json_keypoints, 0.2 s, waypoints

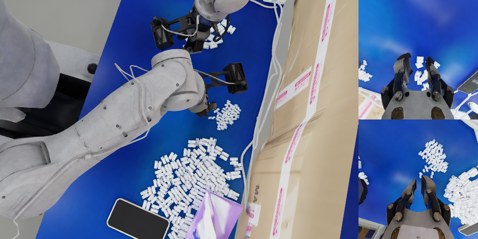R 460 85 34, 30 17 -94, 47 -88 -1, 12. L 360 228 38, -29 -18 -94, -53 85 0, 36. Camera 446 -127 790, -5 19 -98, 96 27 0
{"right": {"points": [423.9, 64.3, 146.1, 452.6, 98.8, 33.6, 467.8, 70.5, 33.4]}, "left": {"points": [395.5, 249.6, 150.7, 345.4, 252.2, 38.2, 375.0, 204.5, 37.9]}}

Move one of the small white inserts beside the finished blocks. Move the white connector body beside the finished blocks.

{"right": {"points": [424.8, 64.1, 139.6, 453.7, 98.1, 27.2, 468.5, 70.6, 27.0]}, "left": {"points": [396.3, 249.5, 144.6, 346.4, 251.7, 32.0, 375.6, 204.7, 31.8]}}
